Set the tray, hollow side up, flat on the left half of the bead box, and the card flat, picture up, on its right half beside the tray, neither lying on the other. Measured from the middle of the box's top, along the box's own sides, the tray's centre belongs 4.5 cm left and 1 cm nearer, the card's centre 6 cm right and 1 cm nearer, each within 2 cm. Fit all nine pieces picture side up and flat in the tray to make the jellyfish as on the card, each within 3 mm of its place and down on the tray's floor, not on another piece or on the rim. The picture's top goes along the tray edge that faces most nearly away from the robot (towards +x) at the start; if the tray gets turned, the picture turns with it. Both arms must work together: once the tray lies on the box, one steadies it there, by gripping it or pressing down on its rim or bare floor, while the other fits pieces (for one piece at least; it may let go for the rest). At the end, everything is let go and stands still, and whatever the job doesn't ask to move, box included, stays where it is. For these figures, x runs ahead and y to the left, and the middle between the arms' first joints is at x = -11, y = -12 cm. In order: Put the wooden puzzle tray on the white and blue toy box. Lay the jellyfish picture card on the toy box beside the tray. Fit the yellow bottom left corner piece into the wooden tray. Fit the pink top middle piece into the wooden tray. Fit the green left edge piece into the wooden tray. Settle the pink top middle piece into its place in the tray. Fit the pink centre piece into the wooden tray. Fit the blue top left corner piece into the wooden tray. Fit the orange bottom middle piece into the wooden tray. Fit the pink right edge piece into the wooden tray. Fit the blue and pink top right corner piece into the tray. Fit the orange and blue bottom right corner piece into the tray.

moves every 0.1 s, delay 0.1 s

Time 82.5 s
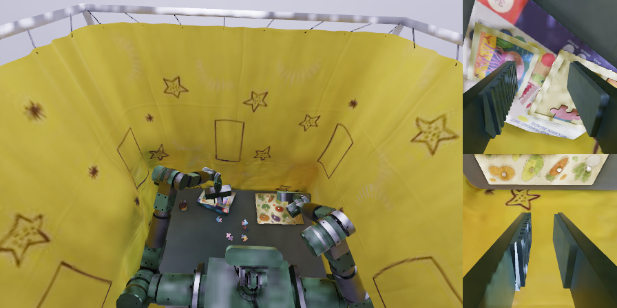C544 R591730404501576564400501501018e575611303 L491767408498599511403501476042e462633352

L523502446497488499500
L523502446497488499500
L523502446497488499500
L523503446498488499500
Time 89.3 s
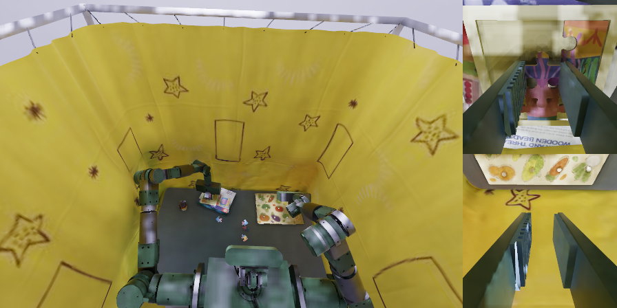C544 R591730404501576564400501501018e575611303 L475775421501600500402500518028e429652371

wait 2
L502497500
L504495500
L501499501
L497503501
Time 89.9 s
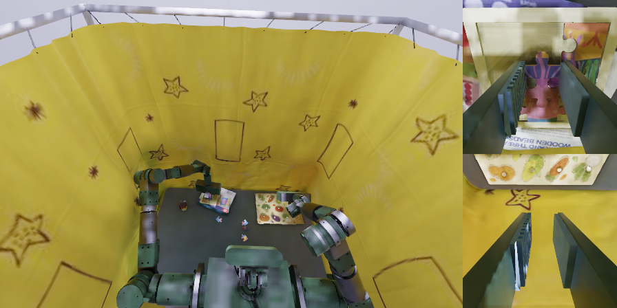C544 R591730404501576564400501501018e575611303 L475775421501600500402501518028e429652371

L498502500
hold
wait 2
L500500500500500500514
L500500500500500500508
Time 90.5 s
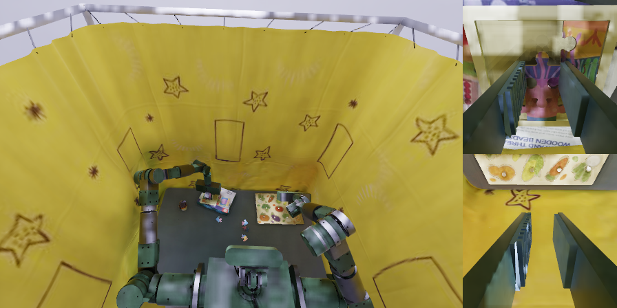C544 R591730404501576564400501501018e575611303 L475775421501600500402501518032e429652371

hold
hold
hold
hold
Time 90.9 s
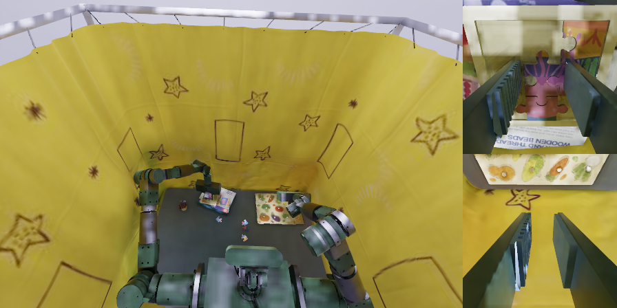C544 R591730404501576564400501501018e575611303 L475775421501600500402501518036e430652371

L501494500500498500500
L503488500500497500500
L514485491500487501500
L524483482500477501500
L525490466500472500500
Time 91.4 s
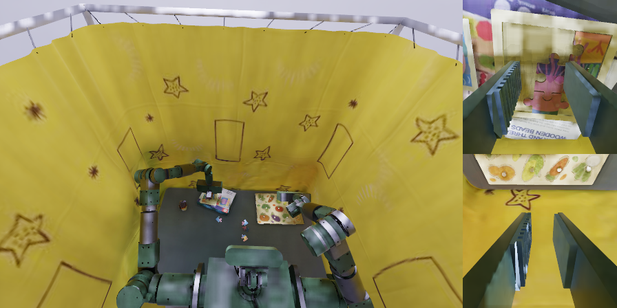C544 R591730404501576564400501501018e575611303 L478770419500600500400500503036e433648368

L523498454500468500500
L522500450500468501500
L522501450501468501500e542472471
L516512462501471501500e540485479
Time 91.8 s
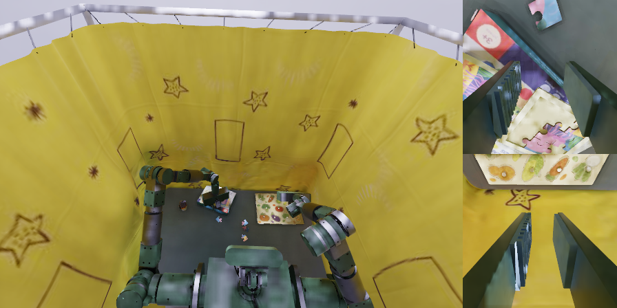C544 R591730404501576564400501501018e575611303 L489770398500600499411500455036e446637360

L511523473501474501500
L506522486500483500500
L501516497500491500500
L499510500500495500500
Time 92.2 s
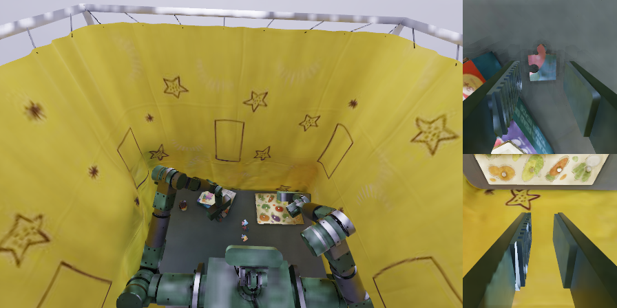C544 R591730404501576564400501501018e575611303 L493777388500600500430500428036e459635355

L500507499
L500504500
hold
hold
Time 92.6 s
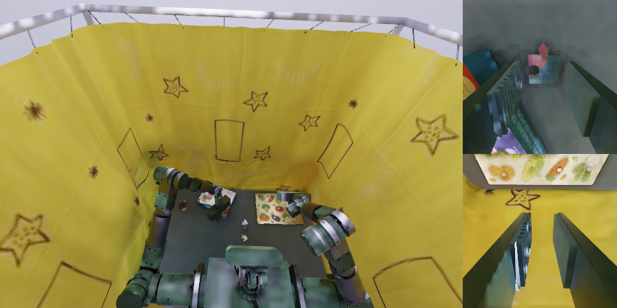C544 R591730404501576564400501501018e575611303 L493780389500600500432500427036e459637356

hold
L500502499
L499504499
L499509499
L499512499
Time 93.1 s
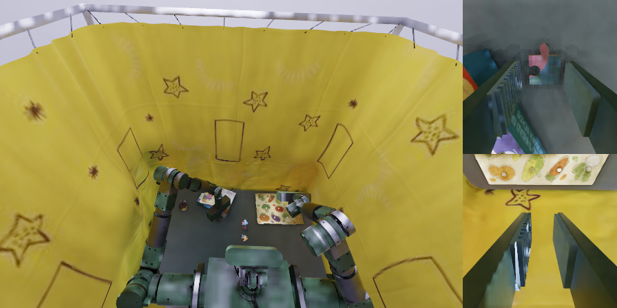C544 R591730404501576564400501501018e575611303 L493781389500600500432500426036e459638357

L499510499
L500507499
L500503500
hold
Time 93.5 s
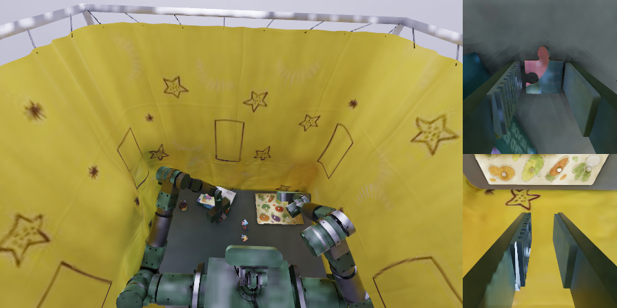C544 R591730404501576564400501501018e575611303 L492784388500600500432500426036e460640358

hold
hold
L500501500
L500501500
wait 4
L500501499501500500486
L500501499501500500486
L500500500500500500495
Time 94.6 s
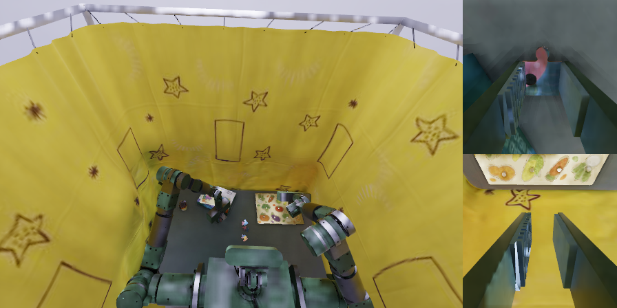C544 R591730404501576564400501501018e575611303 L492785388500600500432500426028e461640358

L500500500500500500495
L500494500500500500495
L500490500500500500505
L499478503
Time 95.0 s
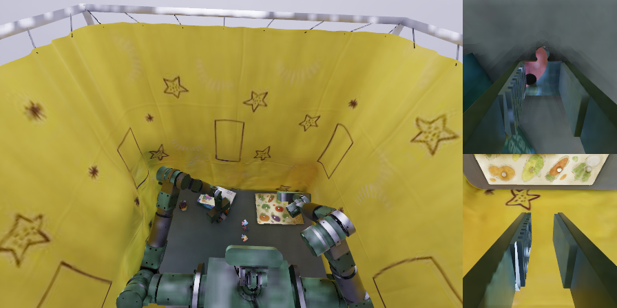C544 R591730404501576564400501501018e575611303 L492784388500600500432500426027e460639358

L499467504500502500500
L494467518500521500500
L489471532501538500500
L485481539501541500500
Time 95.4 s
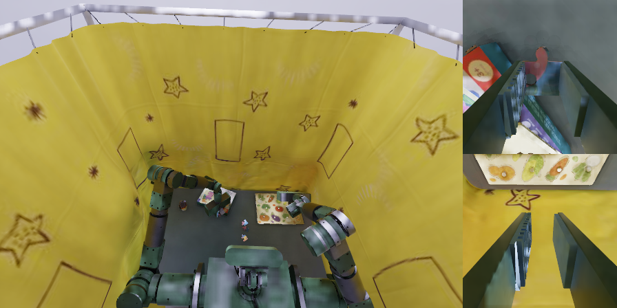C544 R591730404501576564400501501018e575611303 L491773391499600499422499438027e455634355

L483492542500542500500
L485496538499537500500
L486497534499532500500
L491498523500521499500
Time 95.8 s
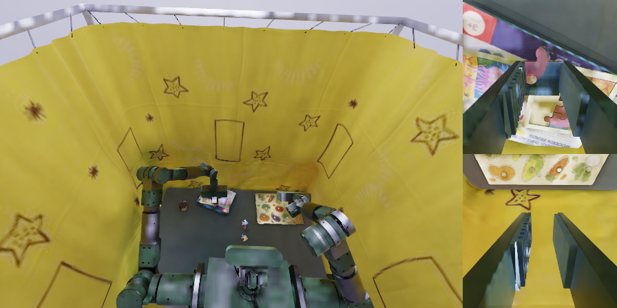C544 R591730404501576564400501501018e575611303 L485767409499600501400499496027e439640363

L495499513500511499500
L497500505500506500500
hold
hold
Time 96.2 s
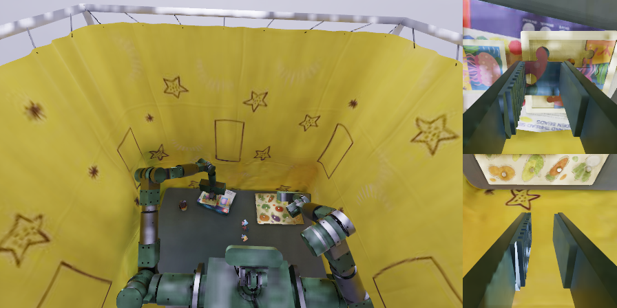C544 R591730404501576564400501501018e575611303 L482766416500600501402500518027e434645367

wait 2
L500501500499500500500e503501500
L498504499498500501500e509500500
L495507498496500502500e517500499
L493508500495499502500e525500499
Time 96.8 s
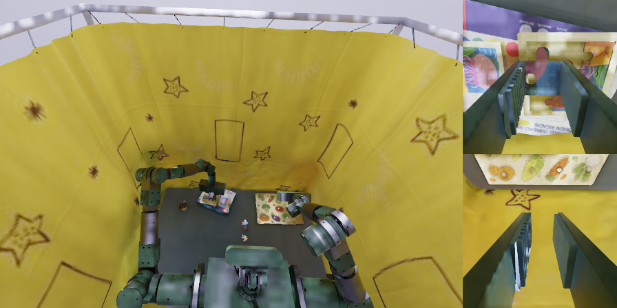C544 R591730404501576564400501501018e575611303 L481767416499600498402499518027e436645367

L493508503496499501500e530500498
L493506508497499501500e533501496
L493503513e536502496
L495499518500499499500e535503494
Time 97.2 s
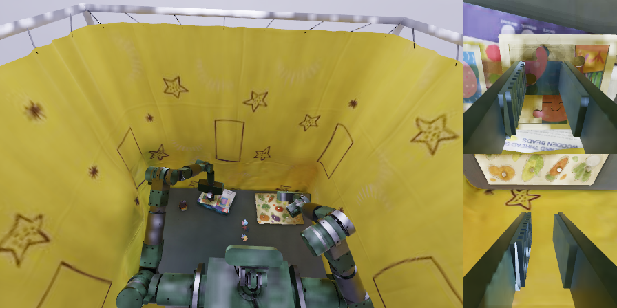C544 R591730404501576564400501501018e575611303 L478771417497600492402499517027e449646366

L497495522502500498500e533503494
L498492523504500499500e530503493
L499491522505500499500e525503493
L500491519505501499500e518502495
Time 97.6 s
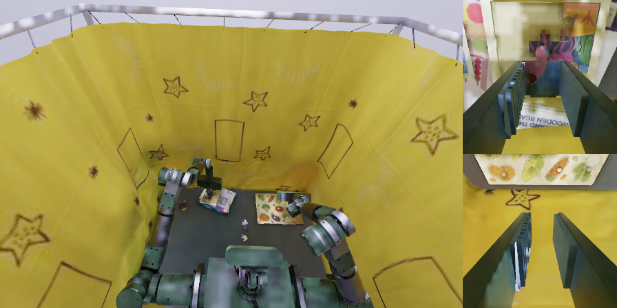C544 R591730404501576564400501501018e575611303 L476769426499600496401500517027e462647363

L500494512503501499500e511501497
L501497505e505501499
L501499501
hold
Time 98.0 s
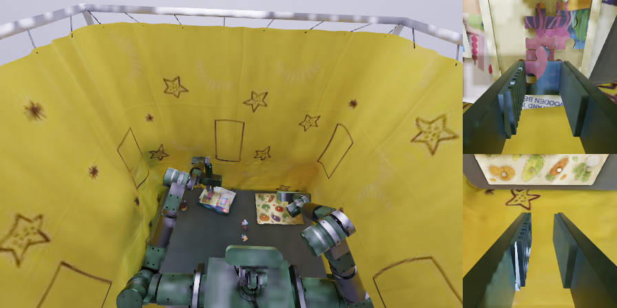C544 R591730404501576564400501501018e575611303 L476767431500600499402500518027e466648362

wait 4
L496504501
L492508502
L490510501
L490512500
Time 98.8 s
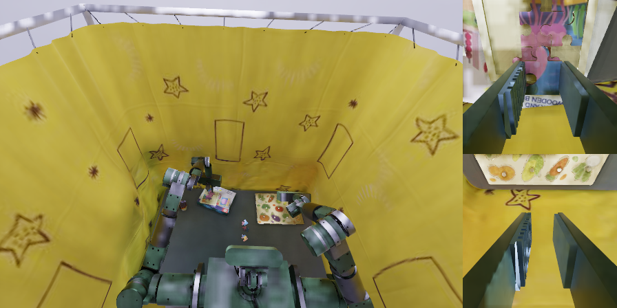C544 R591730404501576564400501501018e575611303 L475768431500600500402500518027e465648363

L493509500e488501505
L495506499e488500504
L496504500
L497504500
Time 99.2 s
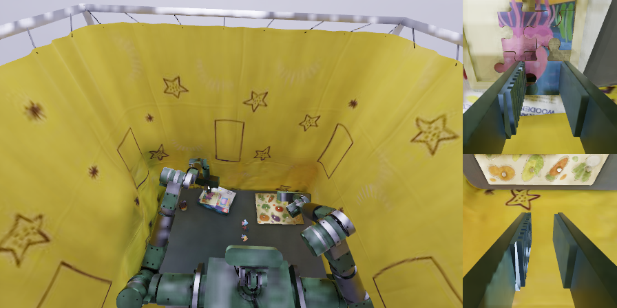C544 R591730404501576564400501501018e575611303 L471771432500600500402500519027e462649364

L498503500
hold
hold
hold
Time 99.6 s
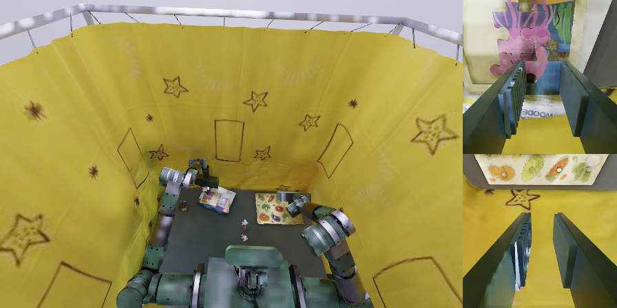C544 R591730404501576564400501501018e575611303 L471772431500600500402500518027e461649365

L497504498
L495507497
L495506499
L496505500
L498503500
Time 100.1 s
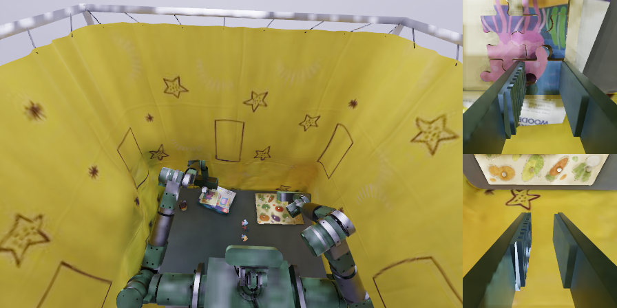C544 R591730404501576564400501501018e575611303 L469774431500600500402500518027e460650365

hold
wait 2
L501498500500499500500
L503495500
L500498500
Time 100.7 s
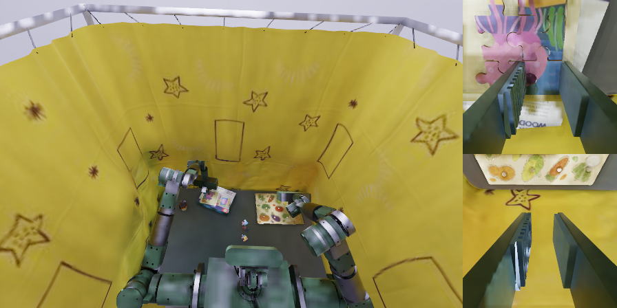C544 R591730404501576564400501501018e575611303 L469775431500600500402500518027e460650366

L497503500
L498502500
hold
hold
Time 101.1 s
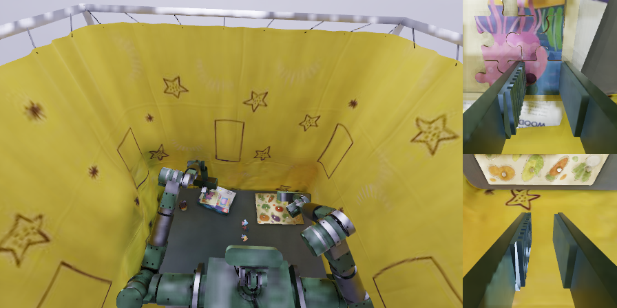C544 R591730404501576564400501501018e575611303 L469775431500600500402500517027e460650366

hold
L502498501
L505496501
L501500500
L497504500
L498503500
hold
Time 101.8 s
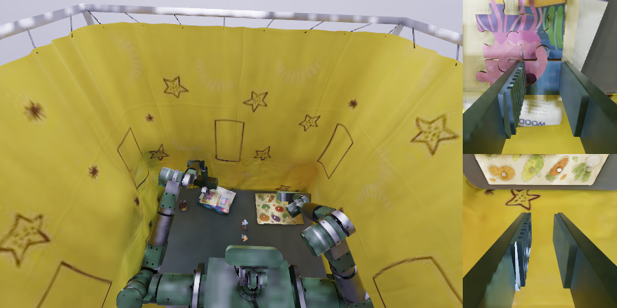C544 R591730404501576564400501501018e575611303 L469775431500600500402500517027e460650366

hold
hold
L500500500500500500514
L500499500500500500508
hold
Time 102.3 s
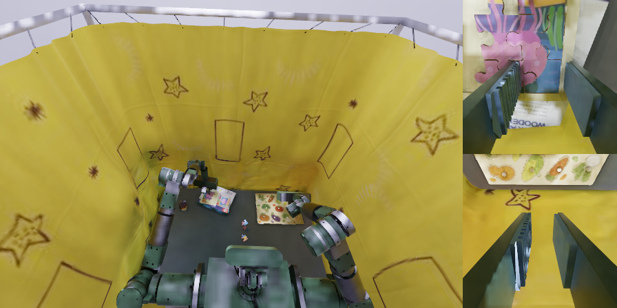C544 R591730404501576564400501501018e575611303 L469775431500600500402500517037e460650366

hold
hold
hold
L502493500500501500500
L505487500500503500500
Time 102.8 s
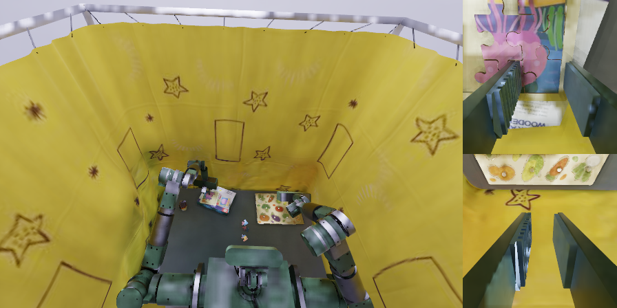C544 R591730404501576564400501501018e575611303 L469775431500600500402500517036e460649365

L516484488500514500500
L527483475500523500500
L530490459501529500500
L529497446501533500500
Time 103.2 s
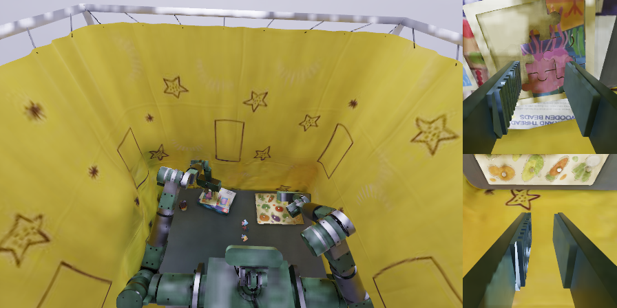C544 R591730404501576564400501501018e575611303 L477769423501600500409501542036e461643360

L527499442500534500500e493473480
L527499443500534500500e492477482
L528500442500534500500
L528500441501534500500
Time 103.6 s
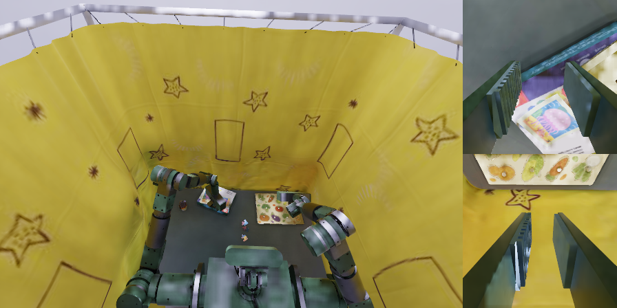C544 R591730404501576564400501501018e575611303 L489769397500600499443501582036e460632352

L527500442501534500500
L527500442500534500500
L527501442500534500500
L527501442500534500500
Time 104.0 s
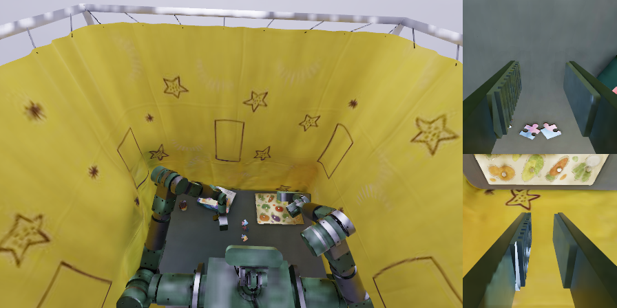C544 R591730404501576564400501501018e575611303 L500770371500600500493500600036e463627344

L527501441500535500500e513497488
L527502441500535500500e515499488
L522512453500530500500
L517523464500526500500
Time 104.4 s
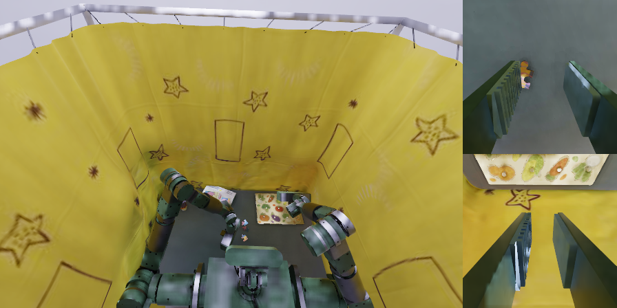C544 R591730404501576564400501501018e575611303 L512771346500600500543500590036e469626339

L508522481500518500500
L501518495500511500500
L500512499500505500500
L500507499e500508509
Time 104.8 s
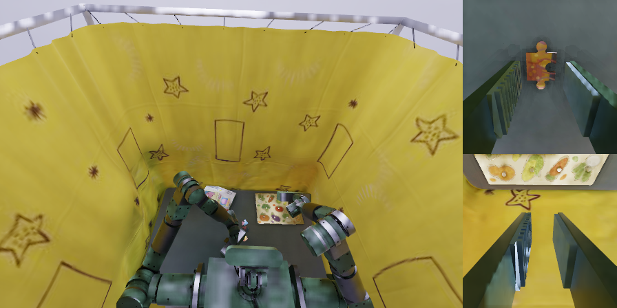C544 R591730404501576564400501501018e575611303 L514779339500600500564500577036e477631339

L500503500e498505508
hold
hold
hold
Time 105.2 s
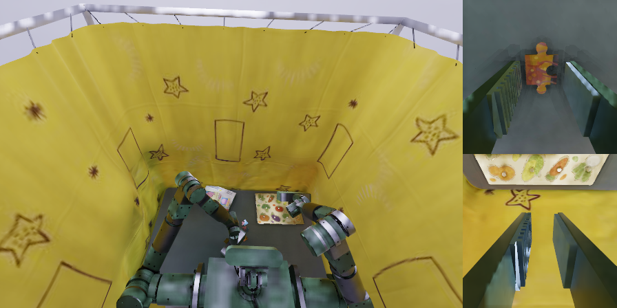C544 R591730404501576564400501501018e575611303 L514781339500600500565500576036e477633341

L500502499
L500504499
L501507500
L501509500
L500507499e500509509
L500505499e497508510
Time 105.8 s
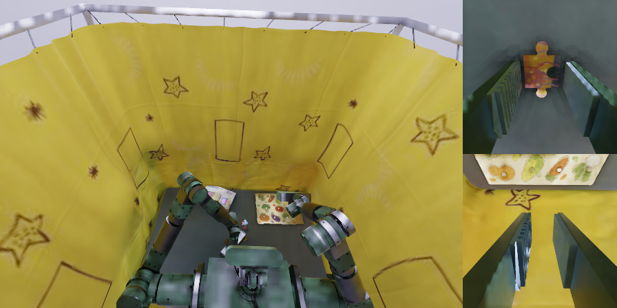C544 R591730404501576564400501501018e575611303 L514784338500600500564500576036e479634342

L500503499
hold
hold
hold
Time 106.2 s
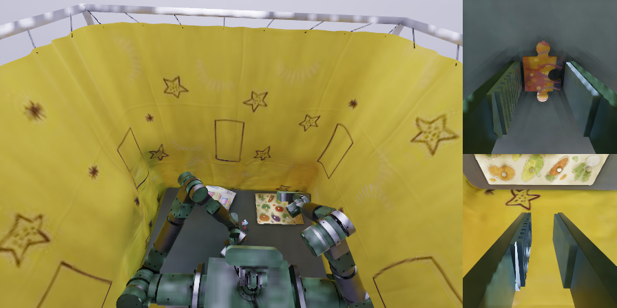C544 R591730404501576564400501501018e575611303 L515785338500600500565500576036e478636344

L500500500499500501486
L500500500499500501486
L500500500500500500494
L500500500500500500494
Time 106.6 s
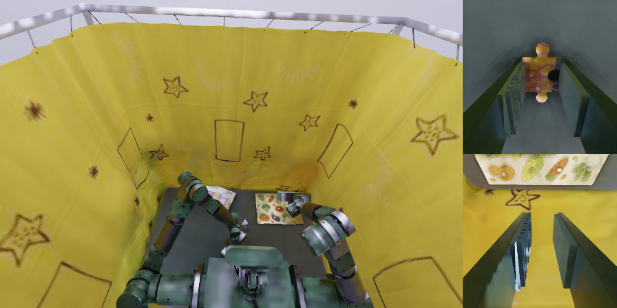C544 R591730404501576564400501501018e575611303 L515785338500600500564501576028e478636345

L500493500500500500495e490498505
L500486500500499500505e484494505
L498471507500496500500
L495458513500493500500
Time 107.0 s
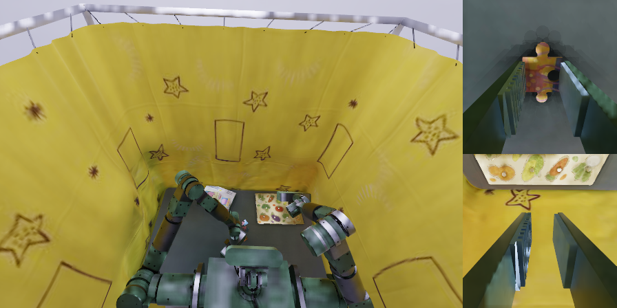C544 R591730404501576564400501501018e575611303 L514780338499600499563501577028e473635346

L486469534500491500500
L477484553500490500500
L473493558500490500500
L473497559500490500500
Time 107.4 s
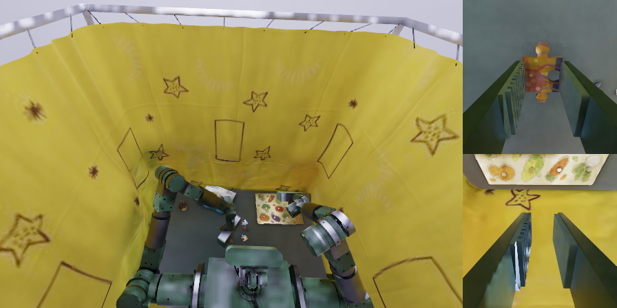C544 R591730404501576564400501501018e575611303 L507769355500600500553500585028e457630350

L473498559499490500500
L472498559499490500500
L472499558500489500500
L473499558500489500500
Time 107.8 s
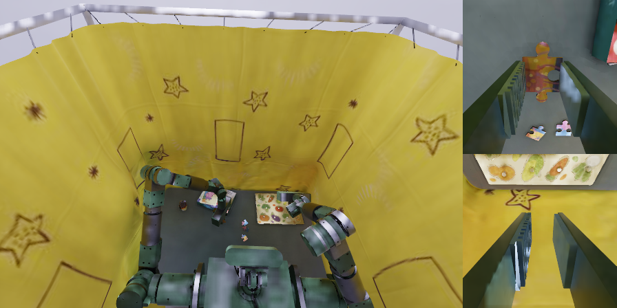C544 R591730404501576564400501501018e575611303 L496768382500600500539500592028e442635359

L473499558500490500500
L472499558499490500500
L472504549499491500500
L473509539500492500500
